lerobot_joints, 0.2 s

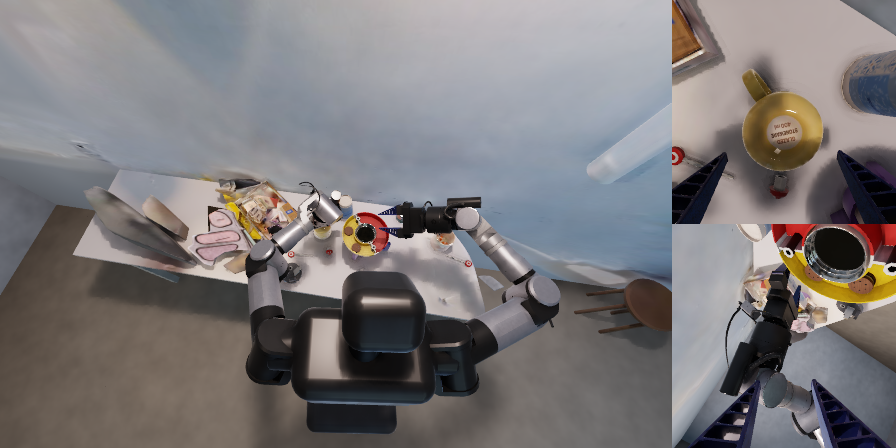R joints -52 -76 40 -100 -138 49 -12, 419 -90 344, 22 84 -49, -85 -9 -52, 48. L joints -70 31 -52 -66 52 85 22, 505 135 111, 24 10 -97, 38 -93 0, 102. Camera -1 53 1270, 40 2 -92, 2 -100 -1
{"right_j1.pos": -51.5, "right_j2.pos": -75.9, "right_j3.pos": 40.2, "right_j4.pos": -99.6, "right_j5.pos": -137.7, "right_j6.pos": 49.1, "right_j7.pos": -11.6, "right_grip.pos": 47, "left_j1.pos": -69.5, "left_j2.pos": 31.1, "left_j3.pos": -51.7, "left_j4.pos": -66.1, "left_j5.pos": 51.8, "left_j6.pos": 84.9, "left_j7.pos": 21.9, "left_grip.pos": 99}

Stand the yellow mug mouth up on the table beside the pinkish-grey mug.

{"right_j1.pos": -38.9, "right_j2.pos": -73.2, "right_j3.pos": 29.4, "right_j4.pos": -97.0, "right_j5.pos": -148.1, "right_j6.pos": 49.3, "right_j7.pos": -17.9, "right_grip.pos": 47, "left_j1.pos": -69.5, "left_j2.pos": 31.3, "left_j3.pos": -51.7, "left_j4.pos": -66.2, "left_j5.pos": 51.7, "left_j6.pos": 84.8, "left_j7.pos": 21.8, "left_grip.pos": 100}
